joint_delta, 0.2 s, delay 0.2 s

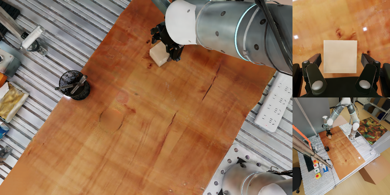R joints -42 -34 20 107 12 46 -107, 500 -239 49, 10 32 -94, 95 -31 0, 76. Camera 350 87 1069, 10 -15 -98, -84 -55 0

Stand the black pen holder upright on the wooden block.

R494532505497503469506501
